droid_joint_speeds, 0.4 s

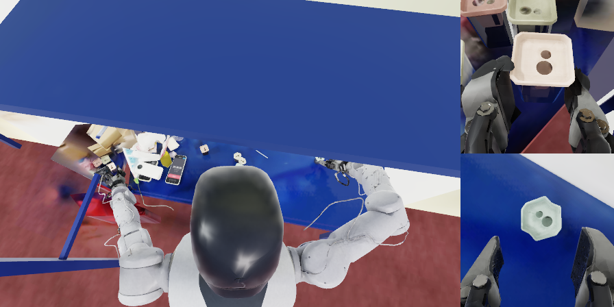R joints 10 -25 -60 -54 15 -44 -3, 470 -519 76, 59 41 -70, 35 -91 -23, 64. L joints 66 -69 -107 -36 70 -4 10, 506 624 5, 82 46 -32, 51 -86 6, 41. Camera 26 -4 1217, 41 -1 -91, -5 -100 -1

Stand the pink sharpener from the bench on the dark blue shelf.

[-0.33, -0.27, 0.08, 0.31, 0.19, -0.05, -0.06, 0.48, 0.00, 0.00, 0.00, -0.01, 0.00, 0.00, 0.00, 0.69]
